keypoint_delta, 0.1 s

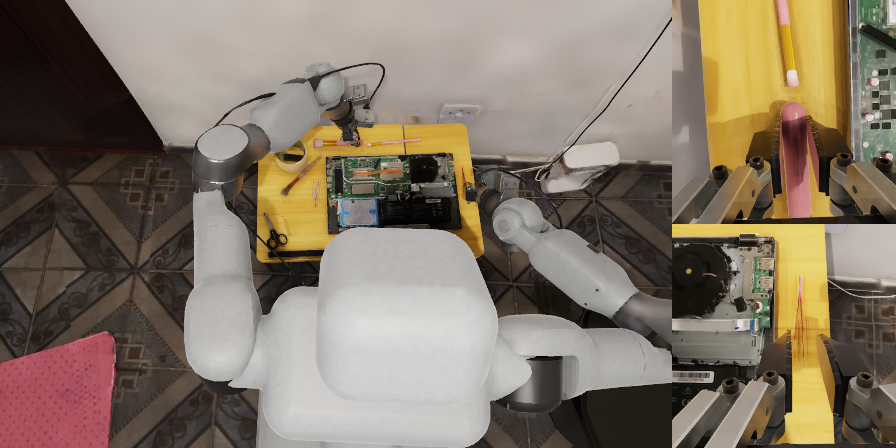R 356 1210 490, -3 82 57, 100 0 5, 20. L 59 1264 642, 27 96 1, 3 0 -100, 16. Camera 1285, 0 95 30, 100 0 0

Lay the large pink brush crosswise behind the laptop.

R500500500495500500504500500 L500505501499500515500499484
